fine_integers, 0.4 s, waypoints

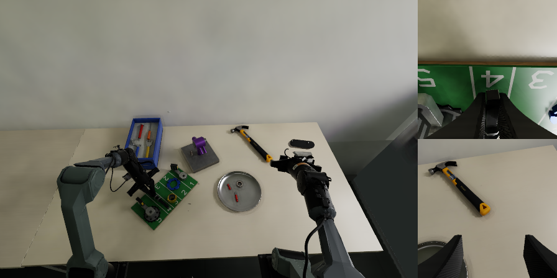R 304 -367 267, 75 -15 -64, -20 -98 -1, 56. L 311 189 26, -30 -33 -89, 75 -66 -1, 11. Camera -111 -55 895, 64 -2 -77, -4 -100 0
30352,-36712,26688,27659,-2833,12868,5588,31096,18853,2620,26388,11900,-6286,1055

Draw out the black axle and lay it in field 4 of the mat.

30341,-36716,26680,27657,-2826,12860,5578,31144,18789,2206,26297,11896,-6153,0
